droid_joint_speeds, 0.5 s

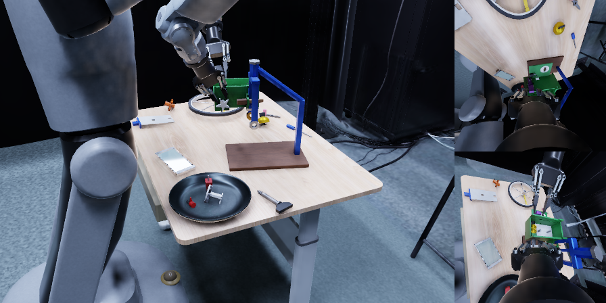R joints 50 83 -94 122 117 -27 51, 368 103 188, 49 26 -83, 86 -27 42, 25. L joints 128 26 -75 -92 131 24 -62, 399 196 224, -14 -72 -69, 93 -34 17, 31. Camera -24 -905 628, 33 81 -49, 93 -38 -1

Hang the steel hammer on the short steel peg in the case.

[0.22, -0.22, 0.18, 0.07, 0.23, -0.25, -0.29, 1.00, 0.00, 0.00, 0.00, 0.00, 0.00, 0.00, 0.00, 0.69]
